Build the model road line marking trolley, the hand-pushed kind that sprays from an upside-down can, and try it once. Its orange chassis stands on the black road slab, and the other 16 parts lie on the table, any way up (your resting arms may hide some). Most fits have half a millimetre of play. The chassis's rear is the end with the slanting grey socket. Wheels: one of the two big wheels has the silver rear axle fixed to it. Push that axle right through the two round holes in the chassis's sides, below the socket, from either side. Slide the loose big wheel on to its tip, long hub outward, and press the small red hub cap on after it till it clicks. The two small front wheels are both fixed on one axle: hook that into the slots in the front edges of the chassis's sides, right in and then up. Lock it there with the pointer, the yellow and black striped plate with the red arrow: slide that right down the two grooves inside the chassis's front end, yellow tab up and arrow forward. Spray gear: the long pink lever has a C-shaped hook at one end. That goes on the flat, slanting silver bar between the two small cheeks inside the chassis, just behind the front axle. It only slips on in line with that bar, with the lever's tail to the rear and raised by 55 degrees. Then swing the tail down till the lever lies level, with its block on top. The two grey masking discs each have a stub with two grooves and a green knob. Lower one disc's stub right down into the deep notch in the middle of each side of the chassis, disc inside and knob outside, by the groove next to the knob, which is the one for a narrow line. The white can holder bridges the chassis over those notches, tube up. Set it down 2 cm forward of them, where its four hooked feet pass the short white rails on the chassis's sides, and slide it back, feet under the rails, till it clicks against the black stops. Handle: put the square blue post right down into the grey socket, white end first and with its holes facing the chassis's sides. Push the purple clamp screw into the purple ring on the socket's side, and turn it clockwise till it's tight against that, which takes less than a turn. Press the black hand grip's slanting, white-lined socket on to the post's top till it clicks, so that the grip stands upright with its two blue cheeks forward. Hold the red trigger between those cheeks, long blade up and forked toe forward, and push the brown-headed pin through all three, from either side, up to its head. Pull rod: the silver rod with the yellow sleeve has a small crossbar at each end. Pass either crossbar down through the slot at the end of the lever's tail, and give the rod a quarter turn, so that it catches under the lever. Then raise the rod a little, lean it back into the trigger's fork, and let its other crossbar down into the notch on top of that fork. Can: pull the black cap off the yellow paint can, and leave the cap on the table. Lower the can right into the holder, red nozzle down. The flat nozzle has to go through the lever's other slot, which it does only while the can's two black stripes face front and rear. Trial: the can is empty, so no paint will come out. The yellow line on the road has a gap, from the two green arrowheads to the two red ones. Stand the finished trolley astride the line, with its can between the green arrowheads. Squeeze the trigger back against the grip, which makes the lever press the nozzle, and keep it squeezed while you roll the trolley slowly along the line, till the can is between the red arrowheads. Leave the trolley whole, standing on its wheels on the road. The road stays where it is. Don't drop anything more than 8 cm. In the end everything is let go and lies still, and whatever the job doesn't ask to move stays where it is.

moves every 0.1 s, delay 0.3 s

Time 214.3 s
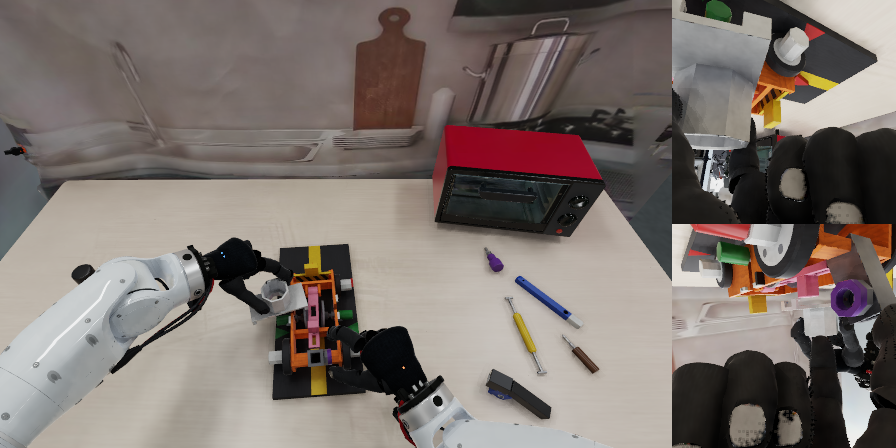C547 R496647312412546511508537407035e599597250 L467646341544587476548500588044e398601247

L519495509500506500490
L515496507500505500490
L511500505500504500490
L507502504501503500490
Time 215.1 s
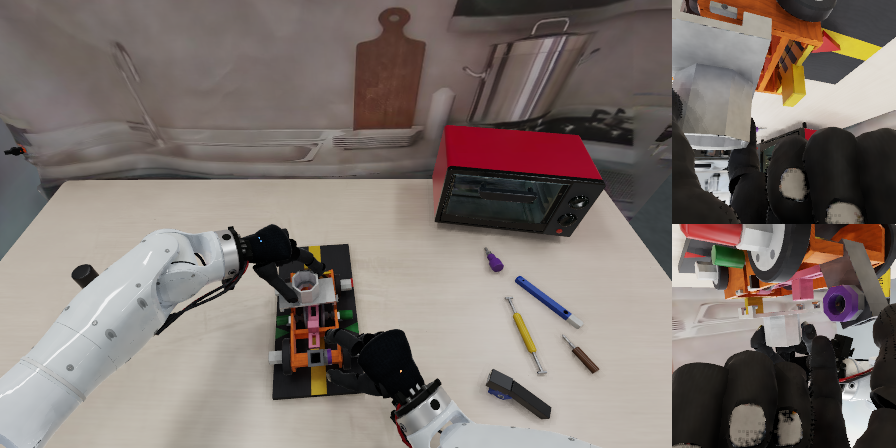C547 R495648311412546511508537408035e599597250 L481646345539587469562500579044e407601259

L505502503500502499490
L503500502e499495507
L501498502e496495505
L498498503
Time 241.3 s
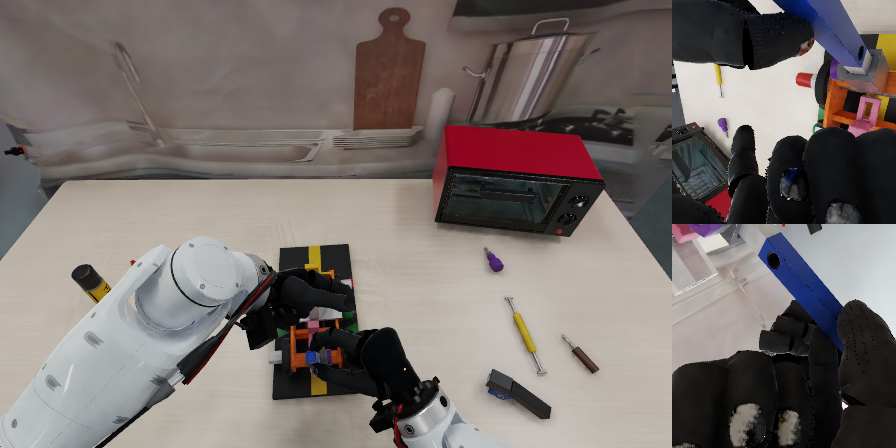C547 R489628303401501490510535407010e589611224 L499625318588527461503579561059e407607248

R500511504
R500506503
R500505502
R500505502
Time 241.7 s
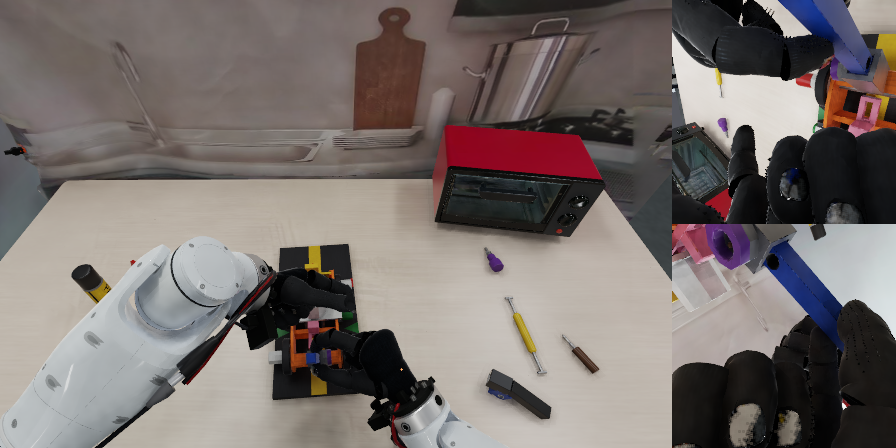C547 R488634305401501490510535407009e586612226 L499625318588527461503579561059e407607248

R500507503
R500507503
R500507503
R500506501
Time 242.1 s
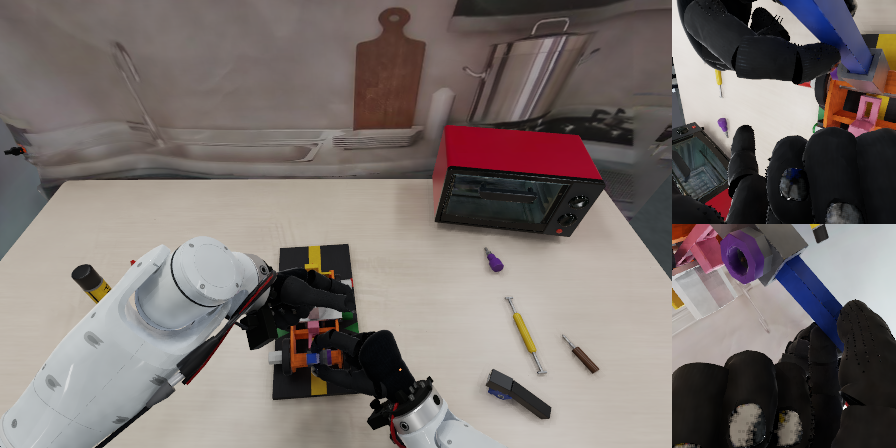C547 R488636306401501490510535407009e585613226 L499625318588527461503579561059e407607248

R500503500
R500502500
R500502500
hold
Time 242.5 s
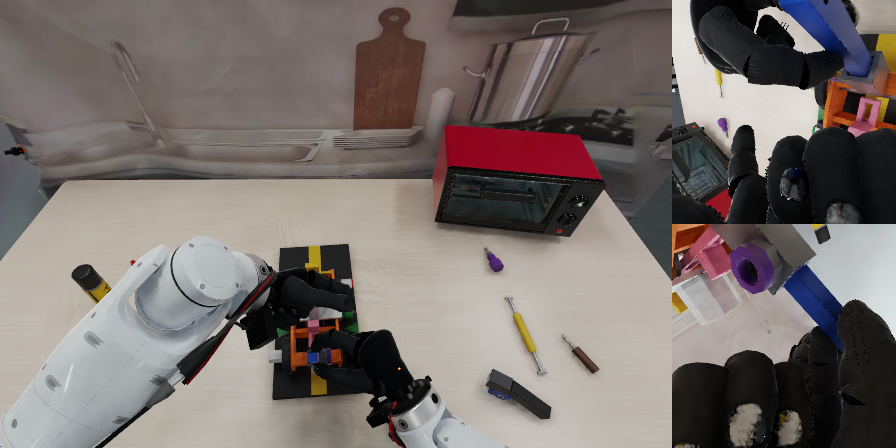C547 R488637307401501490510535407009e584614227 L499625318588527461503579561059e407607248

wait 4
R500501500500500500520
R500501500500500500520
R500500500500500500511
hold
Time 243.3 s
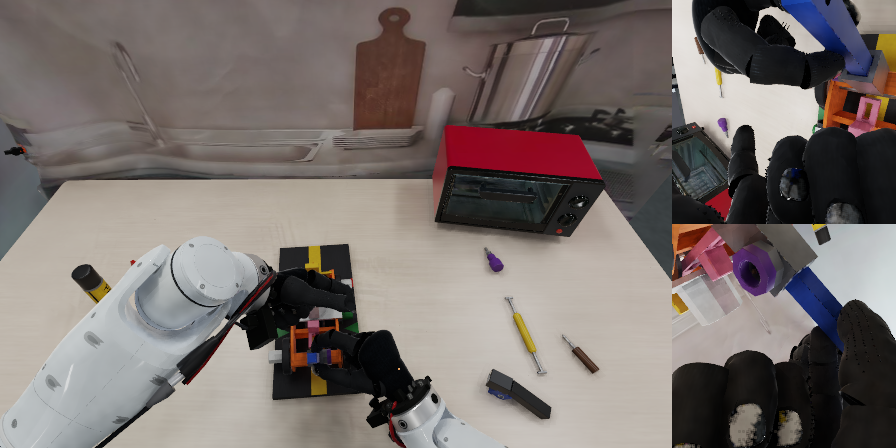C547 R488638307401501490510535407010e584614227 L499625318588527461503579561059e407607248

hold
hold
hold
R505499500
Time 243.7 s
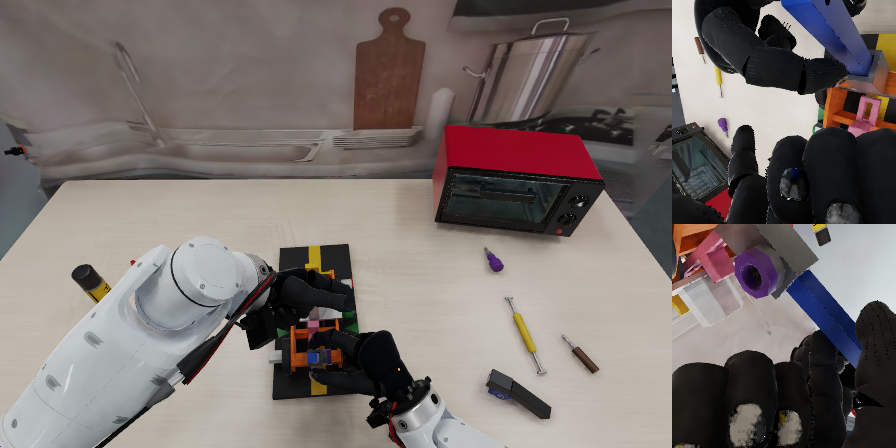C547 R488638307401501490510535407022e584614227 L499625318588527461503579561059e407607248

R509500501
R513500502
R513500502
R520501502498502496500
R527502502497504493500
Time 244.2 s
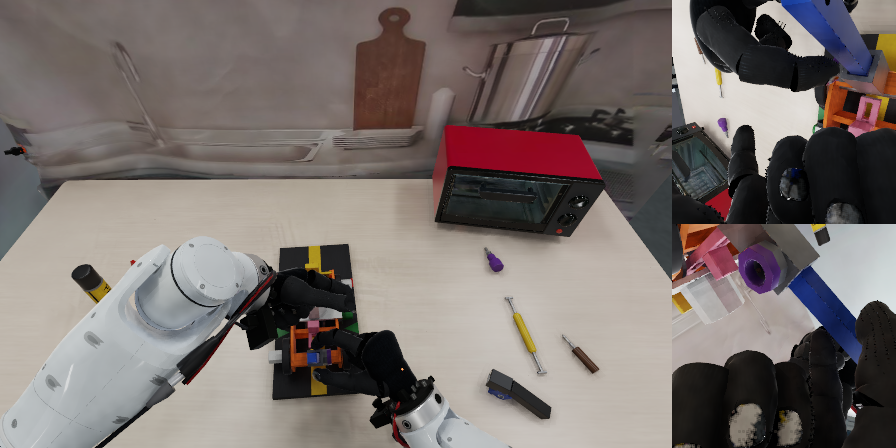C547 R490638306401501489511535407023e585613227 L499625318588527461503579561059e407607248

R532504500496506488509 Le505504496
R532506497494508485509 Le506505496
R532505496494508484505
R531505495494507484500
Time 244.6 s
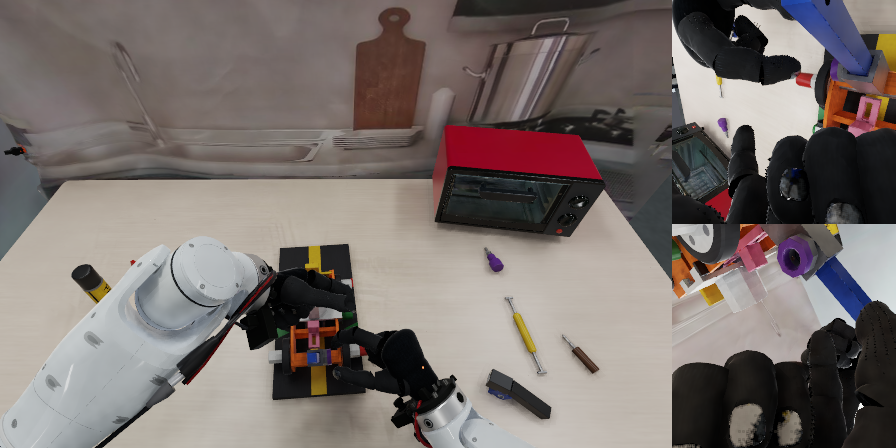C547 R500640307401512494509530405027e593607224 L499625318588527461503579561059e407607248

R532505496494508484500
R531506496493508484500
R530506496493507484500
R531505497494507484500
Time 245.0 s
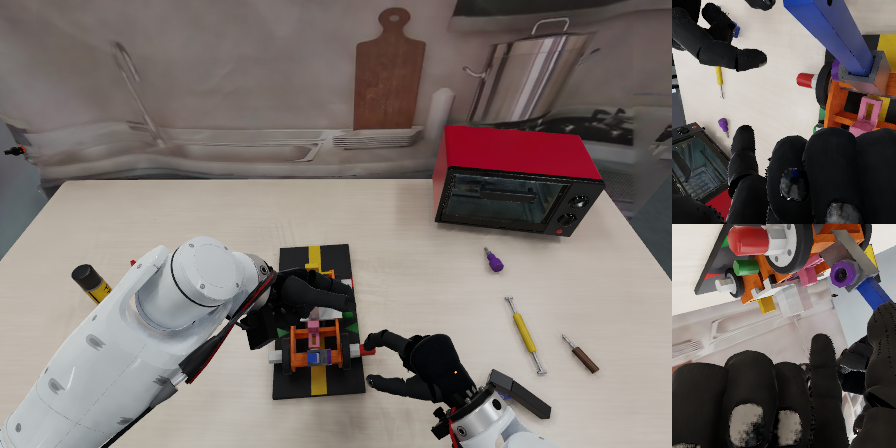C547 R512643306405532503504520402031e603597220 L500625318588526461503579561059e408608247

R531505497494508484500 Le506505496
R530505496494508483500 Le507505496
R530506496494507483500
R530506496494507484500
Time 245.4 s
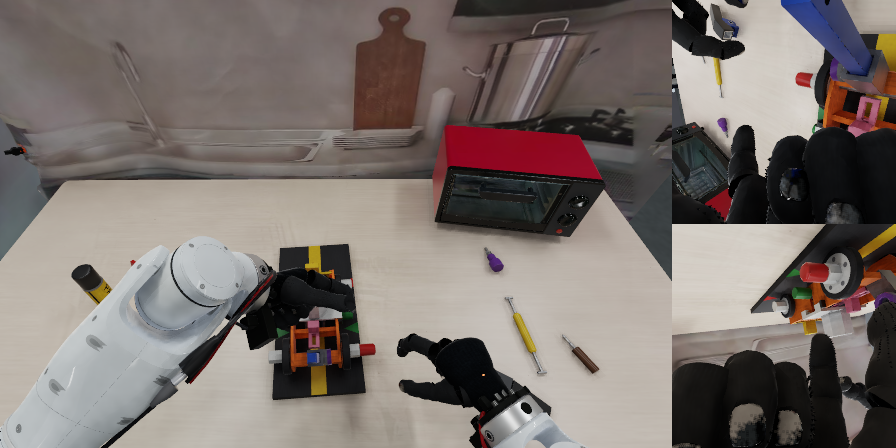C547 R526646305417555509496510401031e612586218 L499625318588527461503579561059e409608247

R530506497494508484500
R530506497493508484500
R530505497494507484500
R530505498494507484500 Le507505496
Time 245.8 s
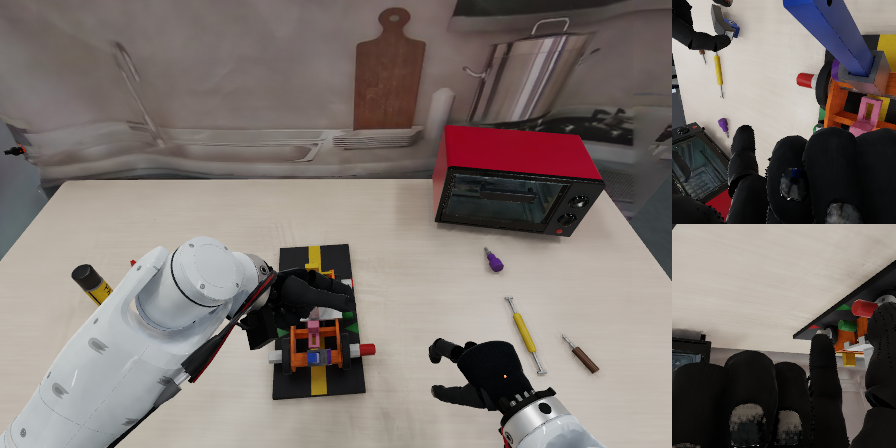C547 R539649304435575512486503401031e616576220 L500625318588526461503579561059e410609246

R529506498494507484500e501497502 Le507505496
R529506498494507484500e500502500
R530507498494508484500
R529507499494508484500
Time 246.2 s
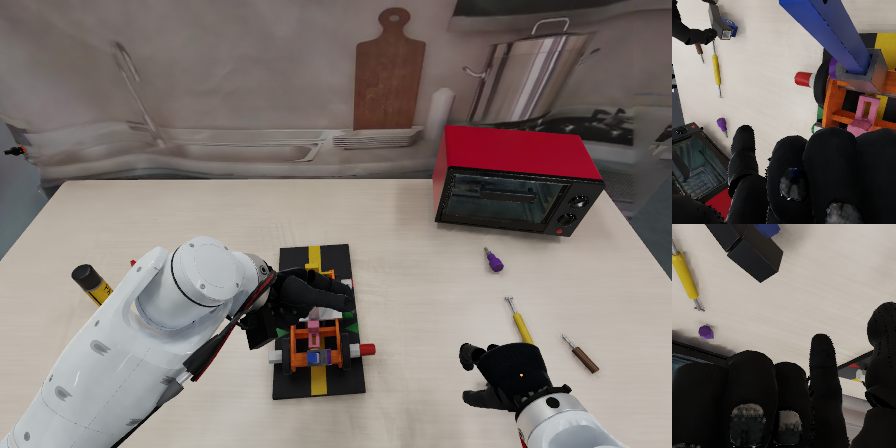C547 R554653302459591509474498404031e618571222 L500625318588526461503579561059e411610245

R528507499494508484500
R528508499495508484500
R517505499497505491500 Le508505495
R514506499497504493500 Le509505495
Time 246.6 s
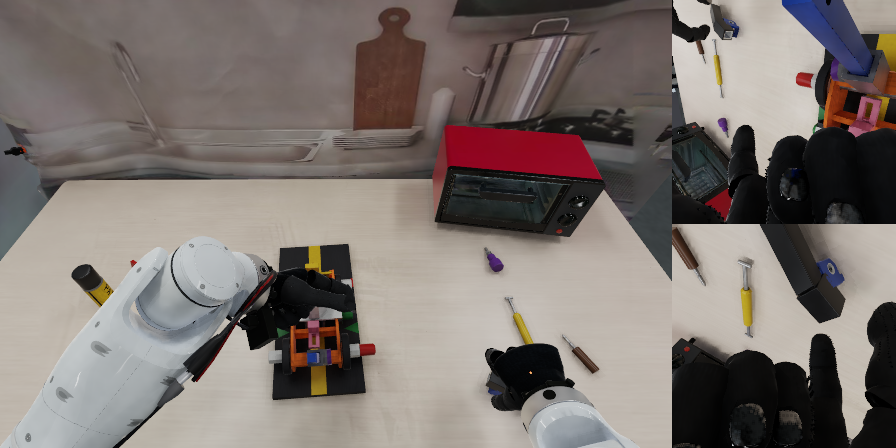C547 R567656301484599504462497408031e618573223 L499625318588527461503579561059e412610245

R518506499496505490500e493516493
R517506499496505491500e492519490
R512504499498504495500
R509505500499503496500
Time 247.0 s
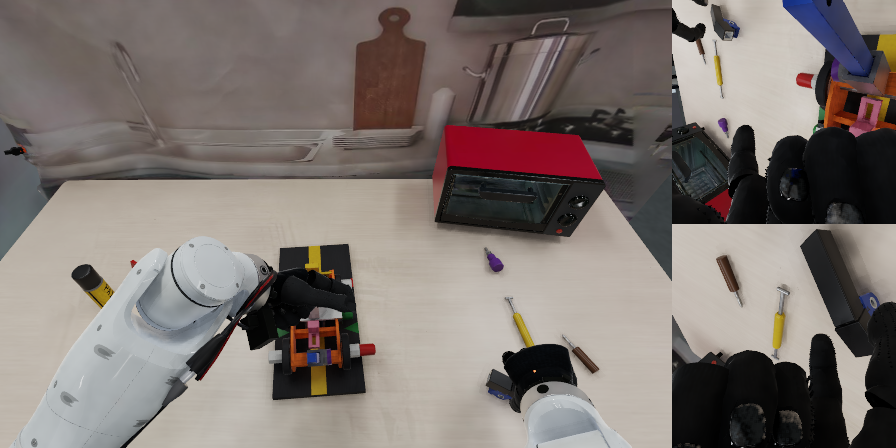C547 R573658300497600500456498410031e617576224 L500625318588526461503579561059e414611244

R508507499498502496500
R506507499498502497500 Le508505496
R506506500499501497500e492514489 Le509505495
R505506500499501497500e491515487
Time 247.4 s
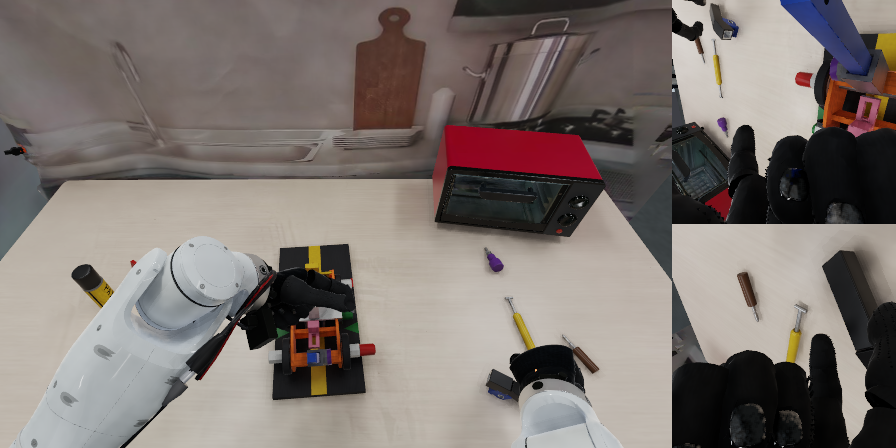C547 R578661300506600496451499413031e614582221 L499625318588527461503579561059e414612244

R507506498499503497500
R507505499499502497500
R504504500
R502502500e496506494
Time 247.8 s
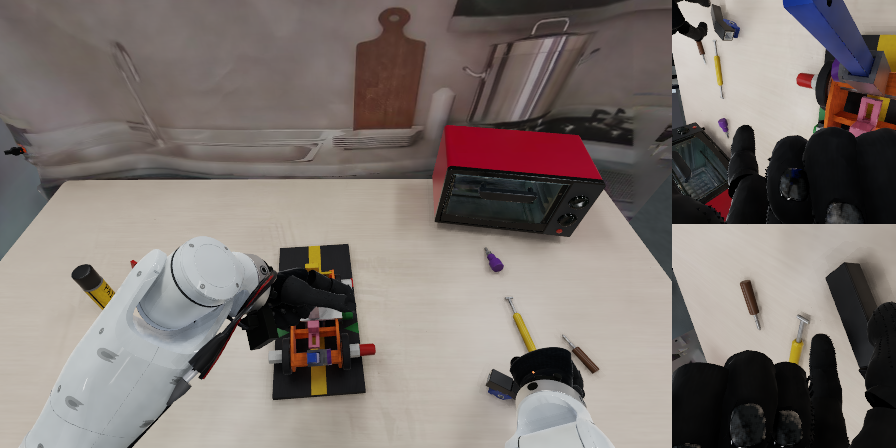C547 R580663300510599494450500413031e612586219 L500625318588526461503579561059e416612243

Re496505494 Le506503497
Le506503497
hold
hold
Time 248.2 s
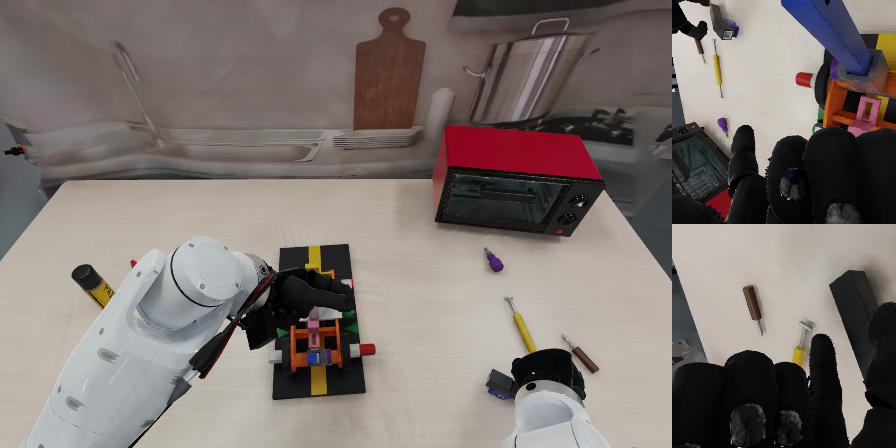C547 R581664299511599493449500414031e610588218 L499625318588527461503579561059e416613243

hold
R501506501
R502512501
R502513500
R501511498e491510491
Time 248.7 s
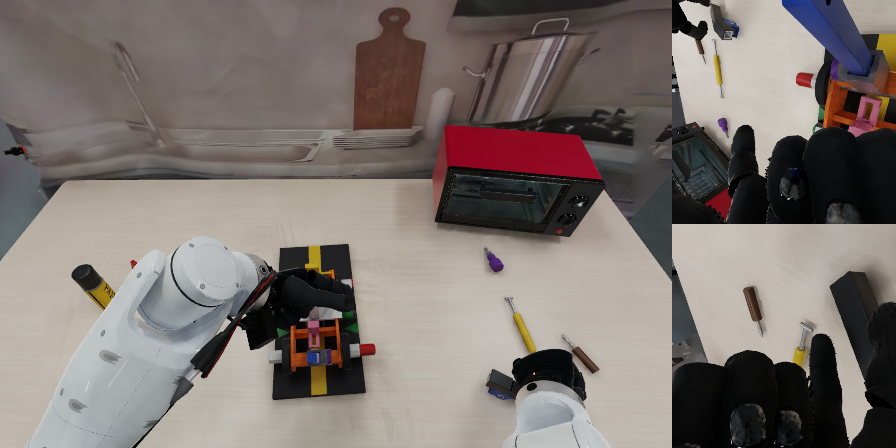C547 R581664300511599493449500414031e610588217 L499625318588526461503579561059e417613243

R500509498e491511490 Le508504496
R501508498 Le509504496
R502507499
R502507500
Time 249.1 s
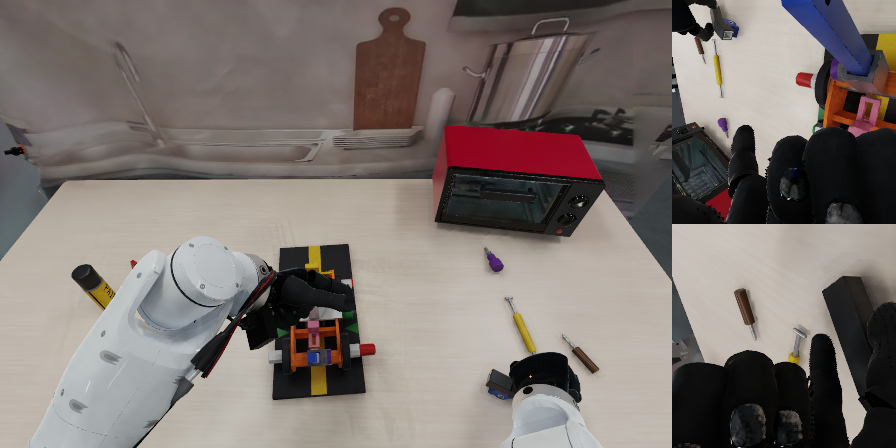C547 R582669300511599493449500414031e608592215 L499625318588527461503579561059e418613242

R501508499
R500505498e493507493
R499502499500500500467e494505493
R500501499500500500467 Le507503497
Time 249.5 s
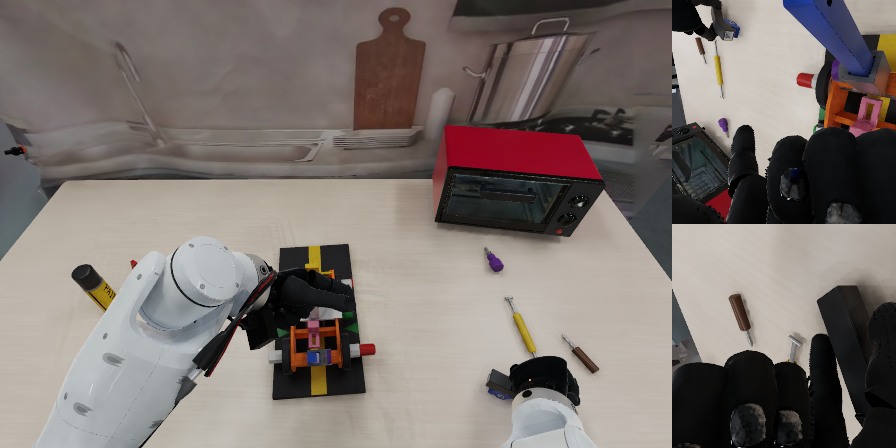C547 R583671300512599494449501414031e606593214 L500625318588526461503579561059e419614242

R500501499500500500486 Le506503497
R500500499500500500486
R500500499500500500486
hold
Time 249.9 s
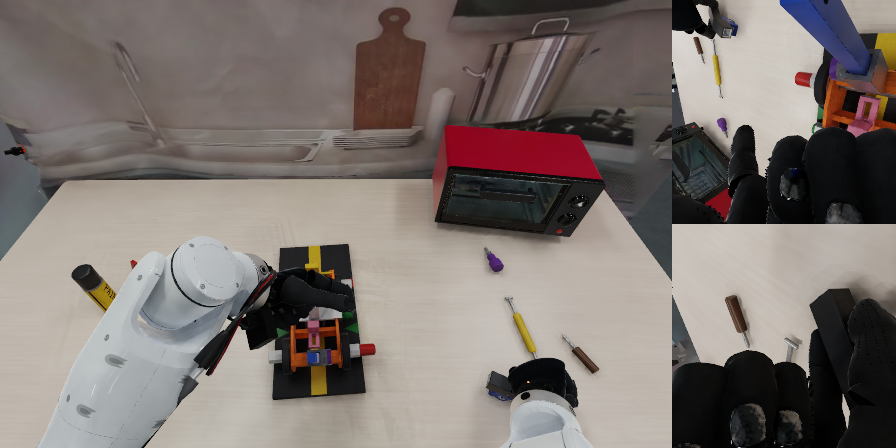C547 R582672300512599494449501414017e605595212 L499625318588527461503579561059e420615241

hold
hold
hold
hold
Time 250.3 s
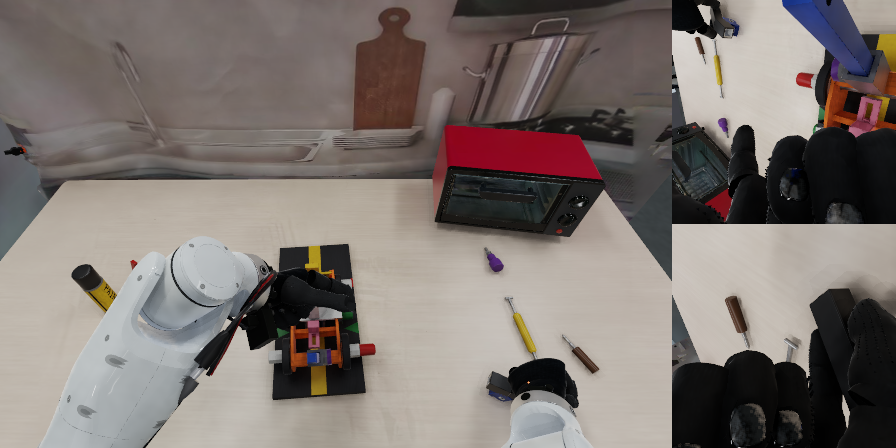C547 R582672299512599494449501414017e605594212 L499625318588527461503579561059e421615241

hold
R500489500499501502490 L491497505
R500477500498502504490 L481494509
R499470503496504510490 L472493515
R497471503493505515490 L470492517
R498468504494506515490 L481495511
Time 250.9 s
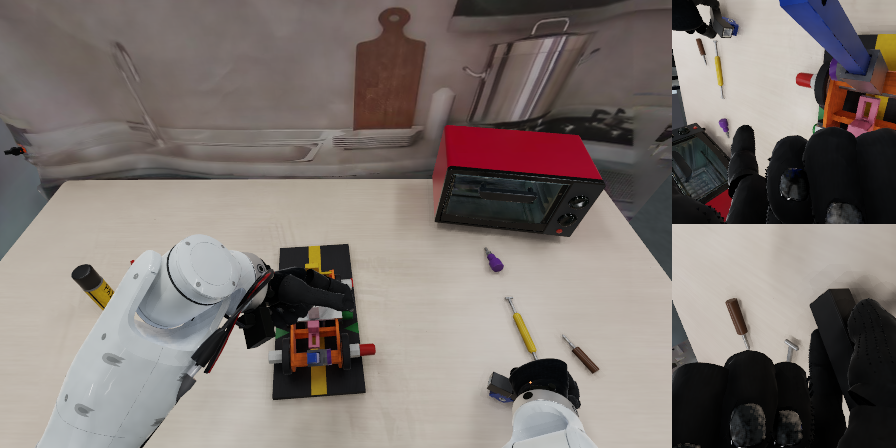C547 R582668299509599491448497415017e607592213 L496624319588526460504580561059e420614242

R498468504494506514490e508486499 L493498505
R498469503493506515490e505490498
R499469504493507515490
R500468505494507514490
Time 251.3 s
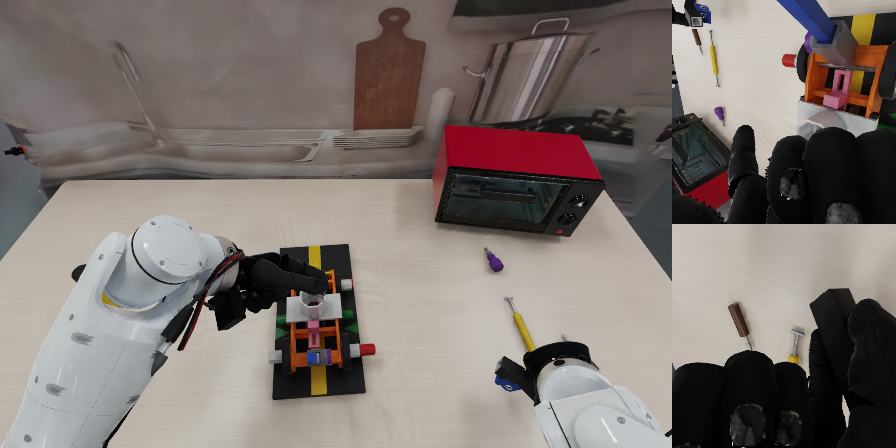C547 R580659298487597481444477420017e611585214 L489622323588526461503579561059e417613244

R499469504494507515490
R499470504493507515490
R500471504493508515490
R500470505494508515490
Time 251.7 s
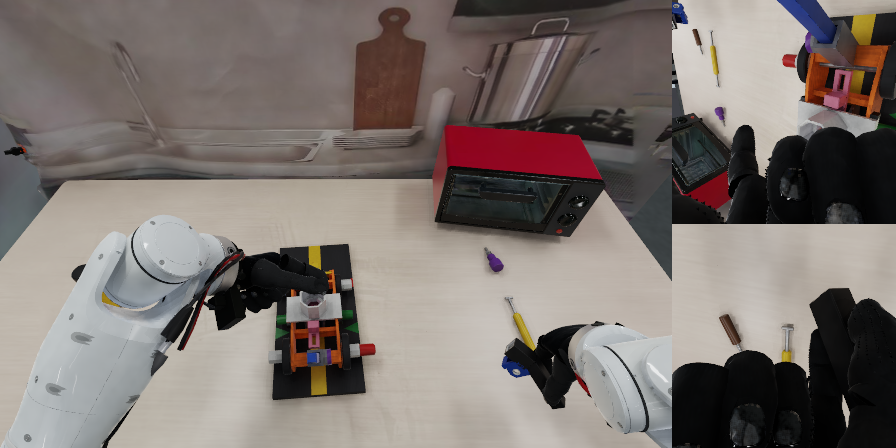C547 R578647298463589472445455430017e613582213 L489622323588526461503579561059e417613244

R499470504493508515490
R499470504493508515490
R499470505493508515490e507490511
R497471504493508515490e510484511
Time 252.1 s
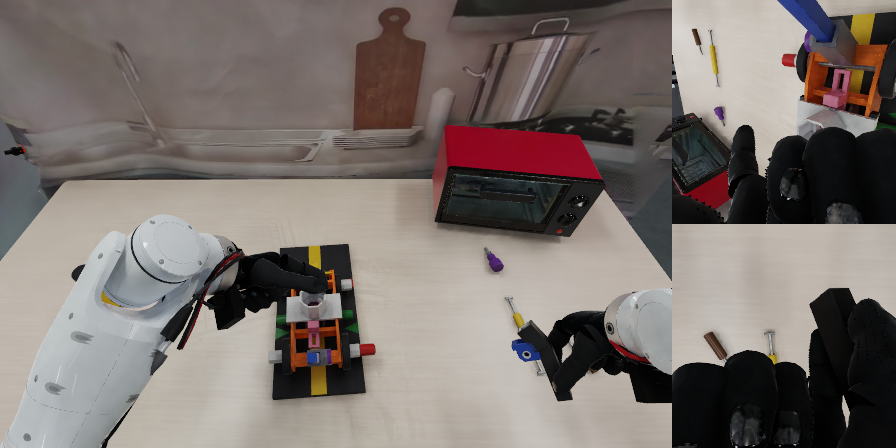C547 R576634298438571467452432444017e612583215 L489622323588527461503579561059e416613244

R499472503492508513490
R496473502491508514490
R494473503492508515490
R491473503492508515490e508483506
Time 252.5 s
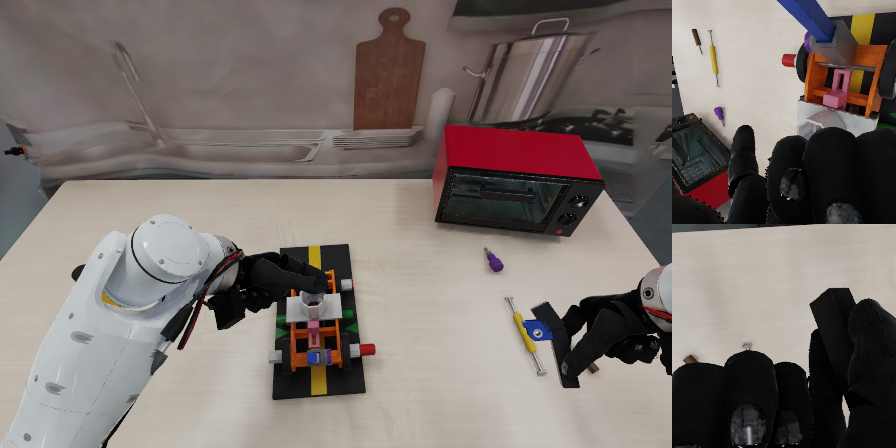C547 R574624298423554467462419456017e614581218 L489622323588527461503579561059e416613244

R490474502492508515490e509478504
R491478501491508513490
R487479500491508514490
R483479500491508514490
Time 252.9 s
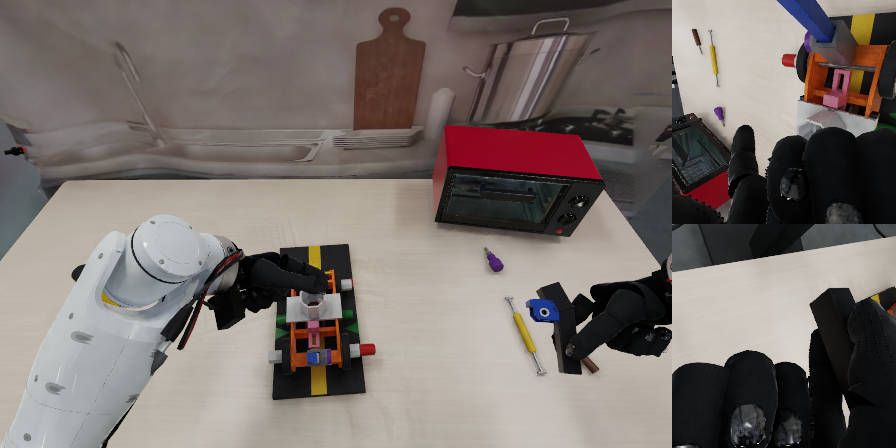C547 R570613298409530471478407471017e616578221 L489622323588526461503579561059e416613244

R481481500491508515490e503491500
R479483499491508515490e504490498
R481487499490508513490
R477488498490507514490
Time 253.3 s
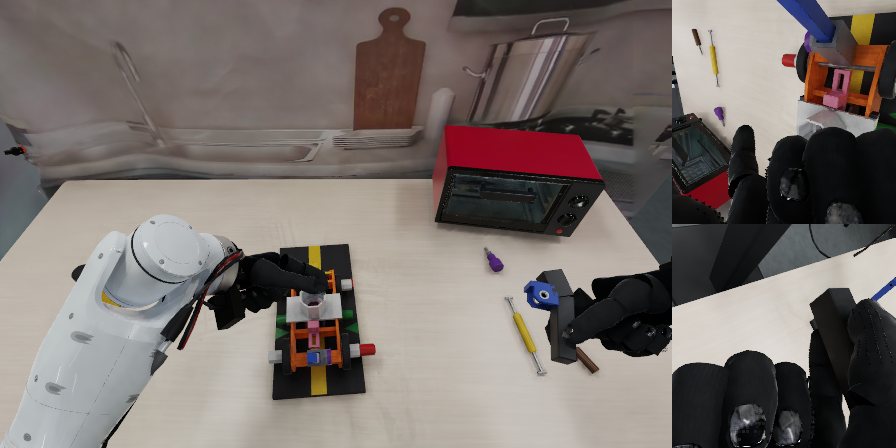C547 R563604298402507479496401486017e617576222 L489622323588526461503579561059e416613244

R475489498491507515490
R474491498491508515490e496508494
R473492499490508515490e496507493
R474497497489507513490
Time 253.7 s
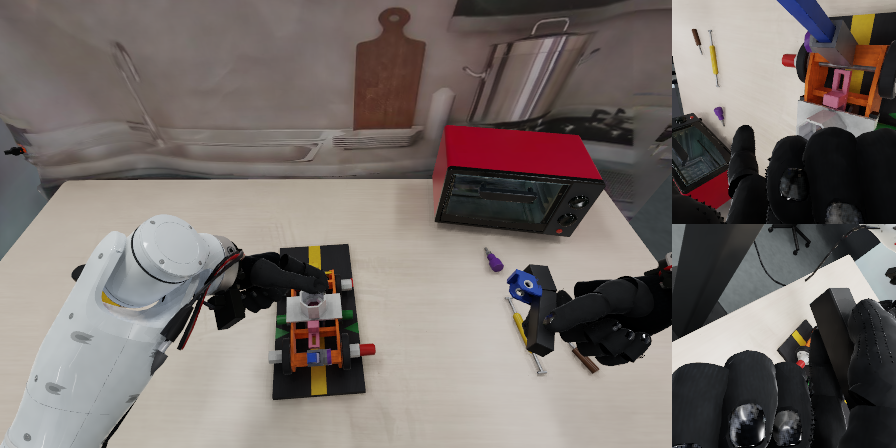C547 R553598298402481494519402501017e616577221 L489622323588526461503579561059e416613244

R472497497490507514490
R472499496490507514490
R472502496489507513490
R472503496489507514490e496507492
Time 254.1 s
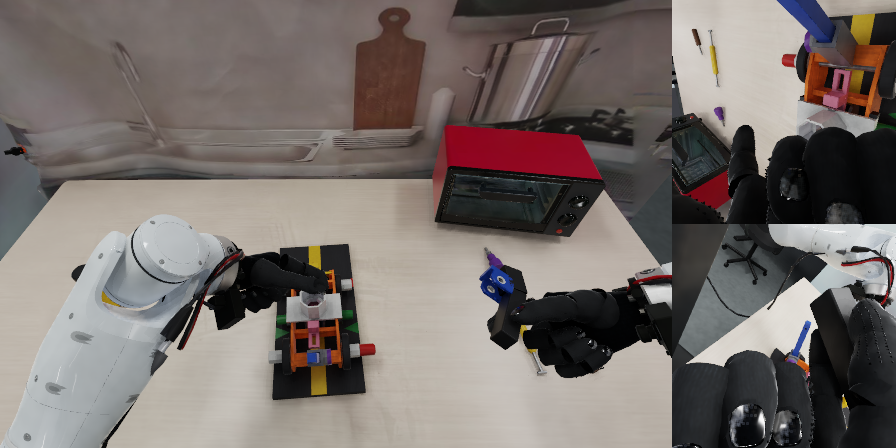C547 R542594298409460510541409510017e614580218 L489622323588526461503579561059e416613244

R471503496489507514490
R471502496489507514490
R471499496489507515490e487518490
R471499497489507514490e490513491
